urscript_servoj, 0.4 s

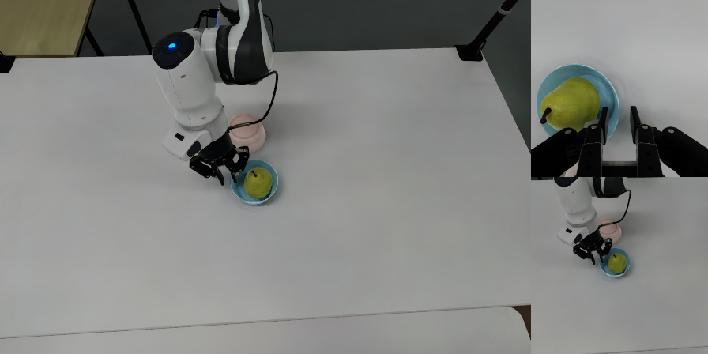R joints -4 25 4 -99 11 135 -16, 706 28 68, 17 17 -97, 16 -98 -15, 29. Camera 1025 110 755, -43 1 -90, -2 100 2
servoj([-0.0694, 0.4329, 0.0717, -1.7307, 0.1937, 2.3492, -0.2744])
rq_move(174)

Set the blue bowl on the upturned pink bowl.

servoj([-0.0696, 0.4497, 0.0796, -1.7446, 0.2007, 2.3826, -0.2801])
rq_move(197)
